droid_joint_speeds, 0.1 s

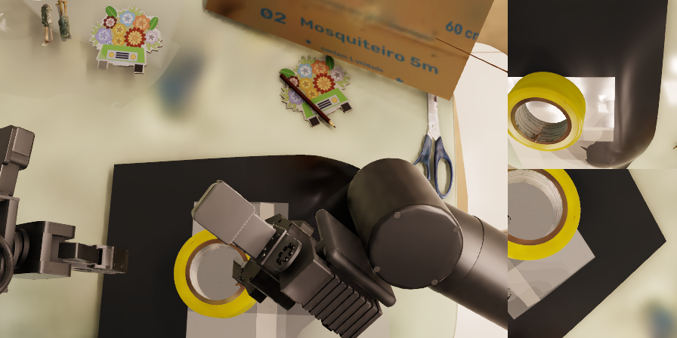R joints -22 -26 54 -120 -92 80 -66, 270 6 143, 30 27 -91, 79 -61 8, 48. L joints 4 54 -13 -107 123 71 33, 256 183 153, -3 -65 -76, -3 -76 65, 13. Camera 162 14 913, 26 0 -97, -2 -100 0

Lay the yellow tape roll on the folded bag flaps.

[-0.34, -0.75, 0.22, -0.55, -0.87, -0.51, -0.26, 0.53, 0.00, 0.00, 0.00, 0.00, 0.00, 0.00, 0.00, 0.87]
